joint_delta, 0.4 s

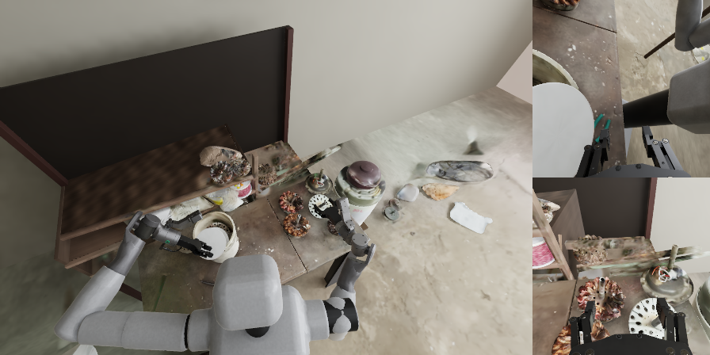R joints -1 8 33 -124 -7 47 55, 471 -321 261, 93 28 -25, 29 -96 1, 72. L joints -113 83 107 -110 -65 57 -76, 285 190 277, -17 -74 -65, -79 -29 54, 40. Camera -96 -37 1216, 62 -3 -79, -8 -100 -3

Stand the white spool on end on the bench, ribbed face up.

L483489484560487546527501
